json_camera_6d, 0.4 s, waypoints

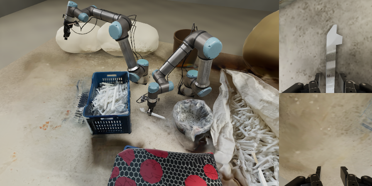R -707 -529 1433, -47 71 53, 47 70 -53, 42. L 97 168 1284, 0 69 73, 40 -66 63, 42. Camera 1066, 0 -69 -72
{"right": {"position": [-0.707, -0.529, 1.433], "rotation": [0.747, -0.004, 0.665, 0.475, 0.703, -0.529], "gripper": 0.042}, "left": {"position": [0.097, 0.168, 1.284], "rotation": [-0.916, -0.293, 0.274, 0.401, -0.664, 0.631], "gripper": 0.042}}

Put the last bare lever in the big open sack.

{"right": {"position": [-0.707, -0.529, 1.433], "rotation": [0.749, 0.000, 0.663, 0.471, 0.704, -0.532], "gripper": 0.042}, "left": {"position": [0.097, 0.169, 1.285], "rotation": [-0.915, -0.291, 0.279, 0.403, -0.665, 0.629], "gripper": 0.000}}
